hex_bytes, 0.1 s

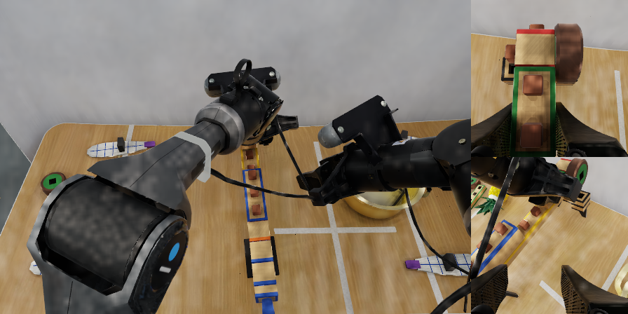R 125 461 318, -55 72 43, 75 18 64, 50. L 22 515 442, 3 85 52, 99 -9 7, 31. Camera 661, 0 80 60, 100 0 0

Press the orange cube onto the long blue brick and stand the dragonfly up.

8008008008008008007DD7E57FA8338127FE808D0E
